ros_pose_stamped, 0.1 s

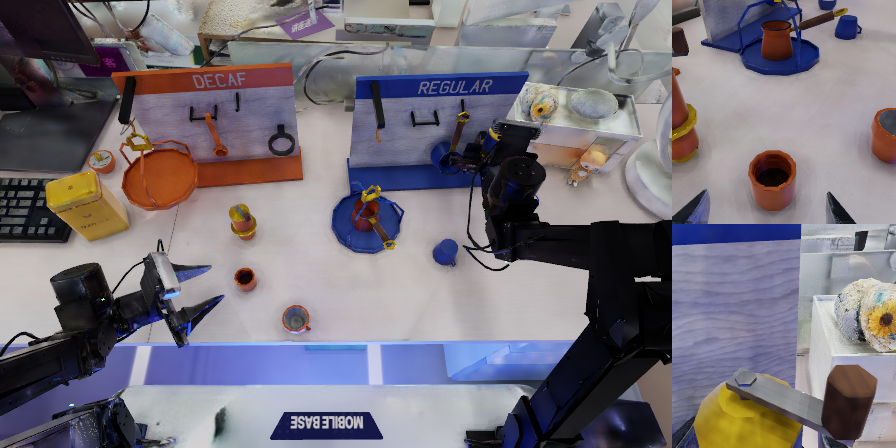R 509 -317 135, 97 -17 -15, -17 -99 0, 54. L 235 196 73, 50 -83 -26, -86 -52 1, 57. Camera 0 -5 716, 48 -2 -88, 1 -100 2
right_pose: {position: {x: 0.5093, y: -0.3168, z: 0.1347}, orientation: {x: 0.757, y: -0.064, z: 0.648, w: 0.055}}
right_gripper: {position: 0.0544}
left_pose: {position: {x: 0.2352, y: 0.1956, z: 0.0732}, orientation: {x: 0.693, y: -0.389, z: 0.527, w: 0.302}}
left_gripper: {position: 0.0571}

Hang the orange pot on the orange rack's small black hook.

right_pose: {position: {x: 0.5065, y: -0.3168, z: 0.1332}, orientation: {x: 0.761, y: -0.064, z: 0.643, w: 0.055}}
right_gripper: {position: 0.0549}
left_pose: {position: {x: 0.2368, y: 0.1925, z: 0.0757}, orientation: {x: 0.692, y: -0.397, z: 0.525, w: 0.297}}
left_gripper: {position: 0.0581}
